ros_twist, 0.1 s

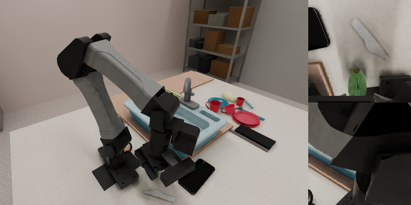R 80 -87 55, -1 10 -100, -100 6 2, 53. Camera -133 -405 508, 51 69 -51, 80 -59 0

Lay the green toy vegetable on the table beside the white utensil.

twist: {linear: {x: 0.010, y: -0.026, z: 0.162}, angular: {x: -0.40, y: -0.02, z: -0.03}}
gripper: {position: 0.069}
